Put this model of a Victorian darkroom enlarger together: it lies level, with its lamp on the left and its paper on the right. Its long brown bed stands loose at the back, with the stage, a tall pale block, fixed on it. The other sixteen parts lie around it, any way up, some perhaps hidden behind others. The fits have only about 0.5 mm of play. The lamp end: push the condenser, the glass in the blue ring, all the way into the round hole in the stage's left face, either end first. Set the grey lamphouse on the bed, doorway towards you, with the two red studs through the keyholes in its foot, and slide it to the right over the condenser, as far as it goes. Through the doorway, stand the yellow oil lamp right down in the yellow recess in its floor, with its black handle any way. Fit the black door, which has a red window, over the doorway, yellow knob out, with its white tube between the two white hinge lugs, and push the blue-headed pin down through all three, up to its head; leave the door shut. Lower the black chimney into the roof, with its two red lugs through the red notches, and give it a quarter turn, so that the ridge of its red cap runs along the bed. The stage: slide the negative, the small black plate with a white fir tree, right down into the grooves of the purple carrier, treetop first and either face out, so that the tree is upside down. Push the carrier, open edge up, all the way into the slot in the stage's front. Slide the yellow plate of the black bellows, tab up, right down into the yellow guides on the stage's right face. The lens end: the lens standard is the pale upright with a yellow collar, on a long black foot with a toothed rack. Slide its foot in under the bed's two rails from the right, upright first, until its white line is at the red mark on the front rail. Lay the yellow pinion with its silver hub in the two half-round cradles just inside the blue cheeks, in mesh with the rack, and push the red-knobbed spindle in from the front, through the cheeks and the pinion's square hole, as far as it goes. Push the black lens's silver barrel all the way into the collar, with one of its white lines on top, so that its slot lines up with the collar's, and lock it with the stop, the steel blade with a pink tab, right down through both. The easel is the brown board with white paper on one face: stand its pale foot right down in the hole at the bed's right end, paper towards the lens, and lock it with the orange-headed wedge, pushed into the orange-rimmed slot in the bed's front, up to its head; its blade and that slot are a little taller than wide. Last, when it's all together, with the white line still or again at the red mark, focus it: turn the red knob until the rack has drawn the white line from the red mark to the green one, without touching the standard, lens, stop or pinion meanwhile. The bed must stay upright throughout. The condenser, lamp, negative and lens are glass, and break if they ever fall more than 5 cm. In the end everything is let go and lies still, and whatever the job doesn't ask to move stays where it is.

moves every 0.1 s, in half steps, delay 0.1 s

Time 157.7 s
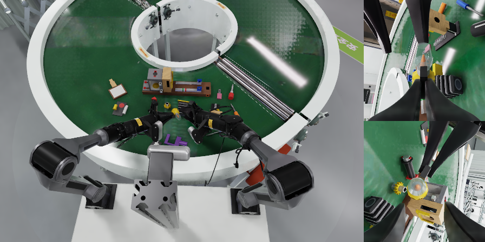C562 R506690362427545551462411523042 L493695362581531550494588454007

R553460521491540526500
R549454520489544531500 L492484500
R549454520489544531500 L484470503500500496494
R547456518488544533500 L480452509495496488494
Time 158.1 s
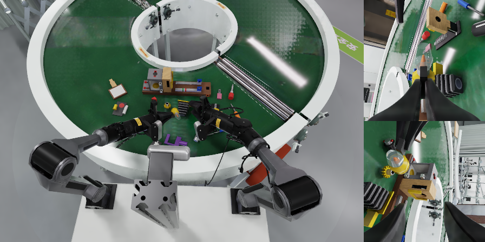C562 R513681363432536564479407530042 L492694362581531551496588453007

R545460516486542533500 L483442517493492480494
R545462512486540535500 L491444520489488473494
R543466510484538535500 L495452524484486469494
R540468506484534537500 L499462526482484465494
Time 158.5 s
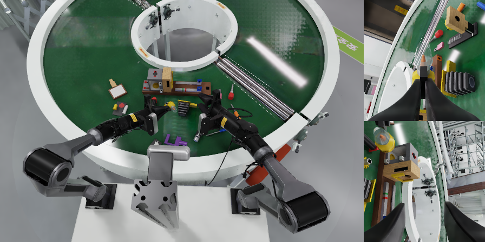C562 R521671365442526577504406535042 L489687365580525554508585448007

R540472506482534537500 L501464526480482461494
R538474504482532537500 L499472528480482461494
R538476504482530537500 L499482528478482463494
R536478502482528539500 L499490528478482463494
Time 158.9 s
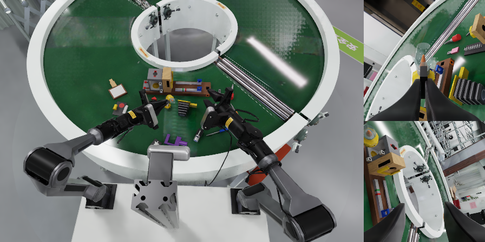C562 R527664365452520586530412537042 L487682370577517562531575442007

R534478502482528539500 L499494528478482465494
R532482502482526539500 L495498528480480465494
R532486500480524539500 L493502528480478467494
R530490499480524537500 L491508528482478467494
